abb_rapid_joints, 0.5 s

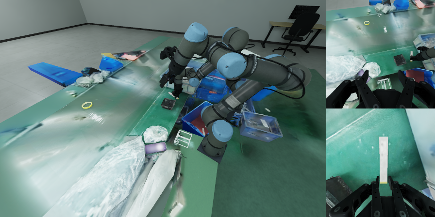R joints -52 -113 -113 -45 91 53, 503 -46 18, 0 0 -100, -26 -97 0, 31. L joints -46 -54 -110 -86 72 41, 374 338 424, 47 -1 -88, -2 -100 0, 88. Camera 28 829 803, 43 -58 -70, -80 -60 0
T_ROB_R: MoveAbsJ [-51.8,-112.6,-112.6,-44.8,91.4,53.1], vmax, fine, tool0;
T_ROB_R: g_MoveTo 31.5;
T_ROB_L: MoveAbsJ [-46.3,-54.4,-109.5,-85.9,72.3,41.2], vmax, fine, tool0;
T_ROB_L: g_MoveTo 87.6;

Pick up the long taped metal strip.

T_ROB_R: MoveAbsJ [-51.8,-113.0,-112.7,-44.1,91.4,53.1], vmax, fine, tool0;
T_ROB_R: g_MoveTo 31.7;
